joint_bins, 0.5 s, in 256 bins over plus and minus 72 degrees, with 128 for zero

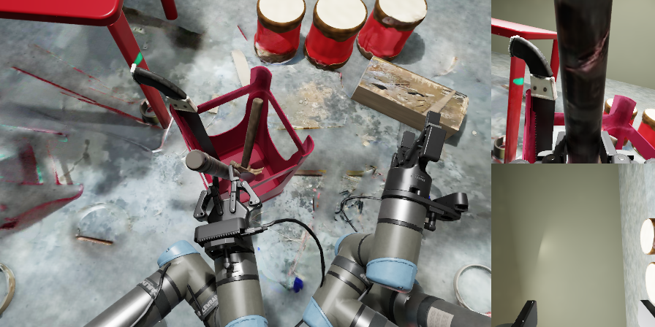R joints -36 -62 -137 33 18 77, 445 -355 536, 94 -35 6, 6 -2 -100, 88. L joints -137 -77 -128 7 145 332, 360 41 469, 98 15 -15, 18 -96 21, 32. Camera 150 -4 1080, 36 0 -93, 0 -100 0

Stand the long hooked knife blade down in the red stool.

128 128 128 128 128 128 255 128 129 125 131 128 128 0
